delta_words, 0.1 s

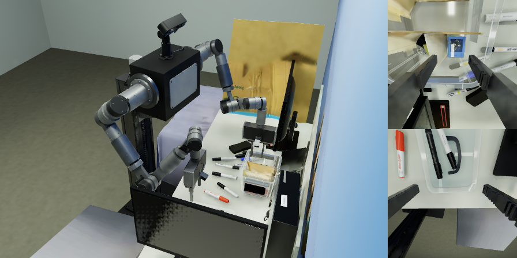R 7 1106 1143, 1 100 0, -34 0 -94, 91. L 319 1151 1451, 1 100 0, -94 0 33, 46. Base. Camera 1285, 0 56 83, 100 0 0

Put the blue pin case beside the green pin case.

R right 0 open 1 L right 1 up 12 near 1 open 41 B500500500
